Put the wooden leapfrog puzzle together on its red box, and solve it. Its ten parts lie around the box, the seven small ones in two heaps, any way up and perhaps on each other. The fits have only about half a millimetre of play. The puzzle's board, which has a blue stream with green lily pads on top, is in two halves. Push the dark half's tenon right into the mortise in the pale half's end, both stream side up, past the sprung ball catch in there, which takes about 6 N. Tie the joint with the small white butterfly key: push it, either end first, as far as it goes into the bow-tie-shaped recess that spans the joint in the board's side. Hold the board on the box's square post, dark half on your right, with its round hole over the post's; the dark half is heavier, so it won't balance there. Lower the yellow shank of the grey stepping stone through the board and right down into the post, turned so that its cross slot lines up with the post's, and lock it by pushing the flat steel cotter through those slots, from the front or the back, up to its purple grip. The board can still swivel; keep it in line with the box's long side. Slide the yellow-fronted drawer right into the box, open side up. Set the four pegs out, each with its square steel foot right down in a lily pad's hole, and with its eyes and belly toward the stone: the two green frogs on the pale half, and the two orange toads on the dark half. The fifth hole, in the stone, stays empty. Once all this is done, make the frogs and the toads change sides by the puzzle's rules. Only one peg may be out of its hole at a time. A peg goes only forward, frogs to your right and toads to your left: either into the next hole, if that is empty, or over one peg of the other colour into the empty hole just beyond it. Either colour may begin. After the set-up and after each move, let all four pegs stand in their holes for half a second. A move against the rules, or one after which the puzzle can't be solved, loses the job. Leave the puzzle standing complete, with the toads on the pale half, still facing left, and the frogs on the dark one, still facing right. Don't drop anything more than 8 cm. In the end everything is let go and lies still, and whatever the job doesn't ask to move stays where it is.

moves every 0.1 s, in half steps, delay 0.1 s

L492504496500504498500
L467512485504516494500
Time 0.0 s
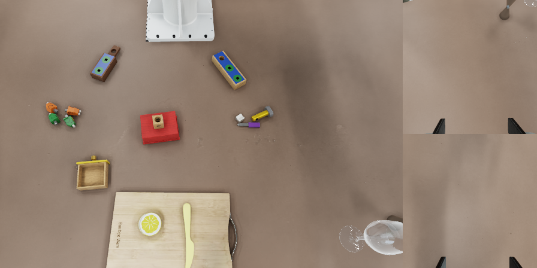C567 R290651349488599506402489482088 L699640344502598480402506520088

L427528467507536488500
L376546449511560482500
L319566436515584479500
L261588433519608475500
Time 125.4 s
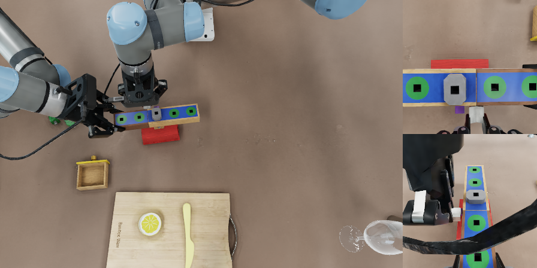C567 R451679332564576511516500401049 L466679347498600499401498484020

L502502496
L502502496
L502502496
L502502496
L502500496
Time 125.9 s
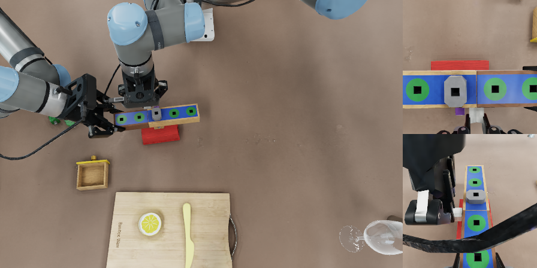C567 R451679332564576511516500401049 L467679346498600498401498484020

L500500496
hold
L498498496
L498498496
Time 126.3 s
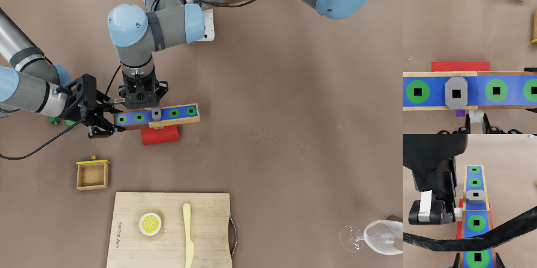C567 R451679332564576510516500401049 L467679346498600499401498484020

L500500500
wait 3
L500500502
L500500504
L500500506
L500500508
L500500510
L497502512
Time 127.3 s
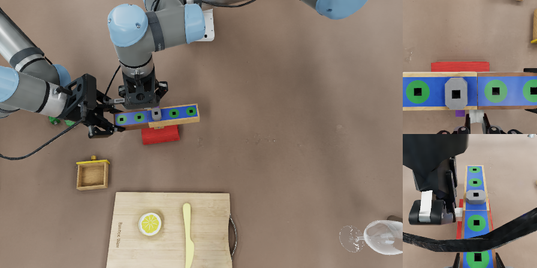C567 R451679332564576511516500401049 L467679346498600499401498484020

L497502514
L497502514
L497500512
L498500510
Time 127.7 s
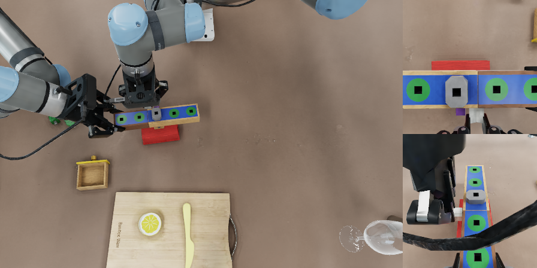C567 R451679332564576511516500401049 L467679346498600498401498484020

L498500508
L498500506
L498500506
L498500506
L498500504
hold
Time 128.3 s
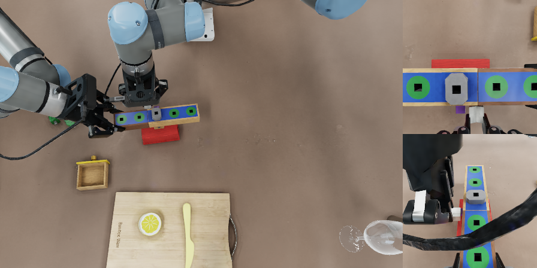C567 R451679332564576511516500401049 L467679347498600499401498484020

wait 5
L500498496
L500498494
L500498492
L500498492
L498496494
L498496496
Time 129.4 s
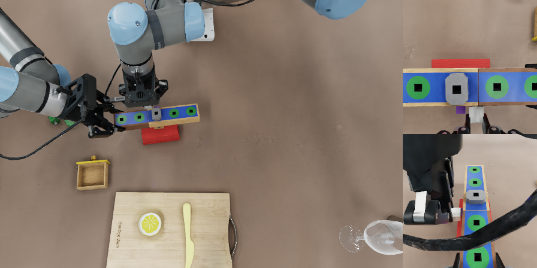C567 R451679332564576511516500401049 L467679347498600499401498484020

L498496496
L498498496
L498498496
L498500496
L500500496
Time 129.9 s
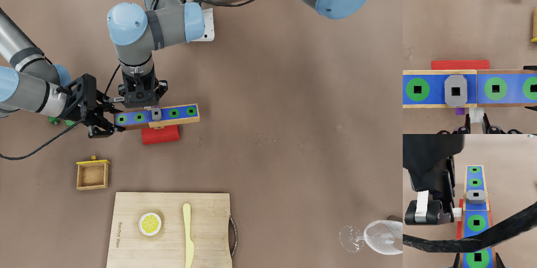C567 R451679332564576511516500401049 L467679346498600499401498484020

hold
L502500496
hold
L502500496
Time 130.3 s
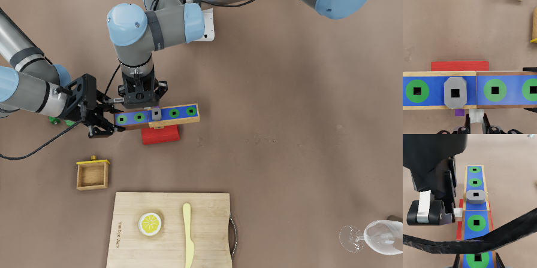C567 R451679332564576511516500401049 L467679346498600499401498484020

hold
L500500496
L500500496
L500500494
L502500494
L502500494
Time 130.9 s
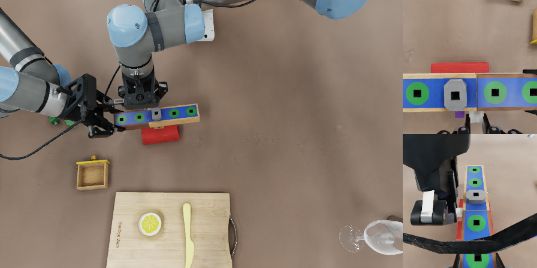C567 R451679332564576511516500401049 L467679345498600499401498484020

L502500494
L502500494
L502500494
L502500492
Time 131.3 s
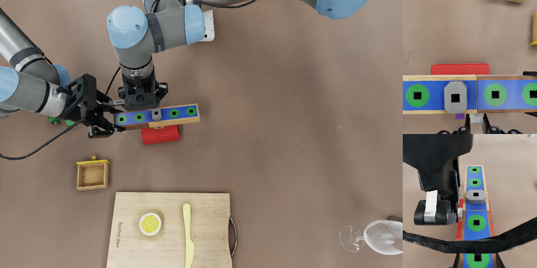C567 R451679332564576511516500401049 L467679344498600499401498484020

L502500492
L502500492
L502500492
L502500494
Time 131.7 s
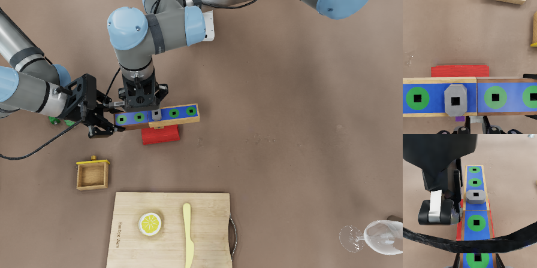C567 R451679332564576511516500401049 L467679343498600499401498484020

L502500494
L502500494
L502500494
L502500492
L502500490
L500500500
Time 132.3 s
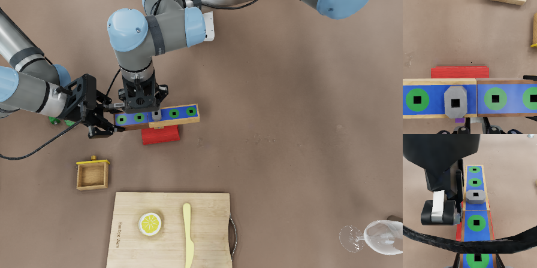C567 R451679331564576510516500401049 L467679343498600499401498484020

hold
hold
hold
L500500500500500500518
L500500500500500500518
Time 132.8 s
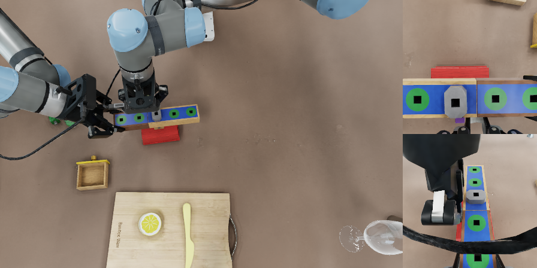C567 R451679331564576510516500401049 L467679343498600499401498484020

L500500500500500500518
L500500500500500500518
L500500502500500500511
L500502502
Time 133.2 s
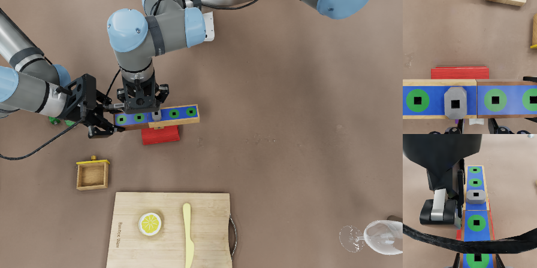C567 R451679331564576510516500401049 L467679342498600499401498484038

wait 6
L502476502
L502450500
L504442500
L504442498
L502446496
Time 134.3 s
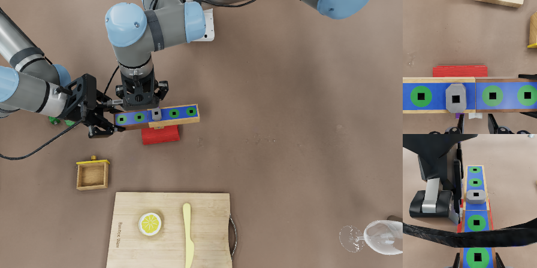C567 R451679332564576511516500401049 L467674343498600499401498484038

L500452498
L500444496
L498434496
L498404496
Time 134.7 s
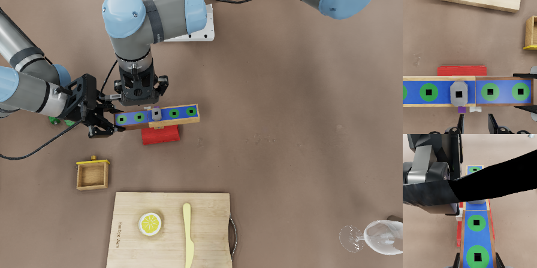C567 R451679332564576511516500401049 L467669343498600499401498484038

L498374496
L500392498
L500418498
L500450498
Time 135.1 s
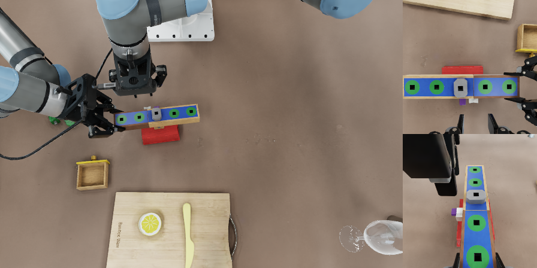C567 R451679332564576511516500401049 L467656343498600499401498484038

L500472498
L498484498
L498492498
L498496498
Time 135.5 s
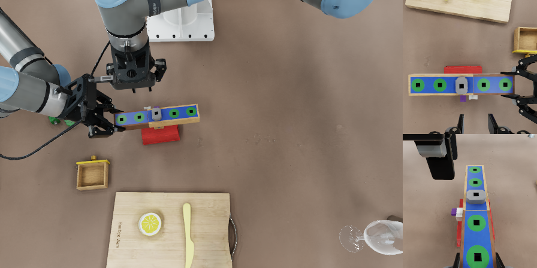C567 R451679332564576511516500401049 L467653343498600499401498484038

hold
hold
L500504500
L500504500
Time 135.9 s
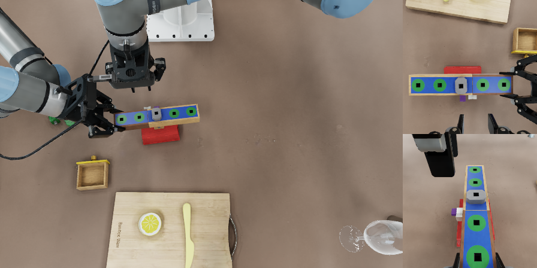C567 R451679332564576511516500401049 L467652343498600499401498484038

L502504500
L502504500
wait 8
L506514506496506502500
L527546523484524503500
L556580549468546509500
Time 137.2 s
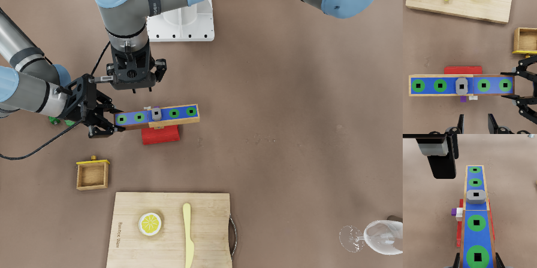C567 R451679332564576511516500401049 L468654343498600498401498485038

L585596576451564512500
L606590597441574513500
L610562603439572515500
L594532590447558514500
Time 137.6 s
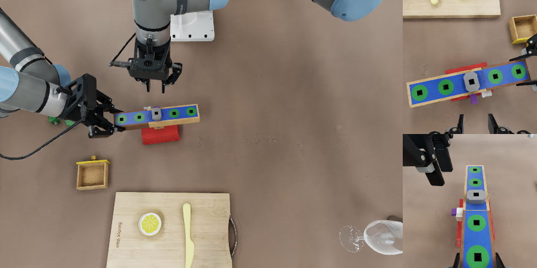C567 R451679332564576511516500401049 L478666352490597480401493513038

L567510565464540510500
L540500540478524505500
L521496521488512503500
L510496508494506502500
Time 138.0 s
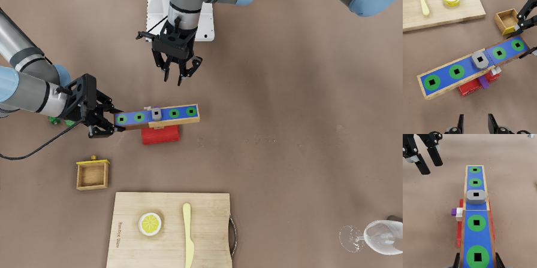C567 R451679332564576511516500401049 L486667359483593469405492529038

L504498504
hold
hold
hold
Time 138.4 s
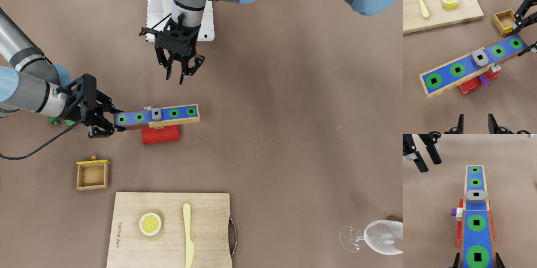C567 R451679332564576511516500401049 L487667360481593467405492531038

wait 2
L502506502498502500500
L508522510492508502500
L519544525482516503500
L536564542472526507500
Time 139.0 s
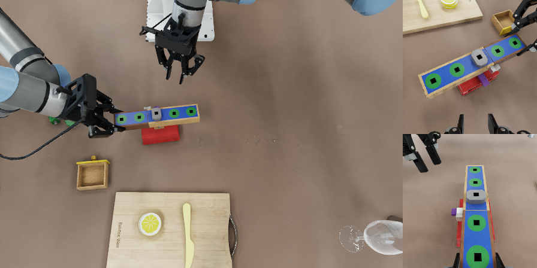C567 R451679332564576511516500401049 L487668361481592466406492533038

L553574558462532510500
L573574573455534512500
L586564582453534514500
L594548582453530512500
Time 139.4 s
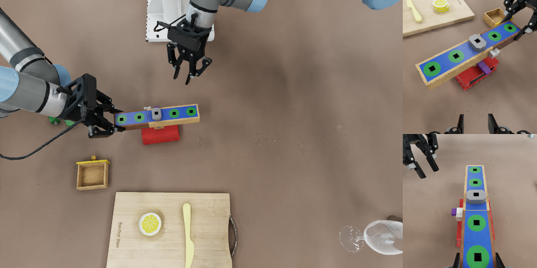C567 R451679332564576511516500401049 L492676367473586456411494545038

L593530574459524512500
L578516557470518509500
L554508538480510505500
L533502523488506503500
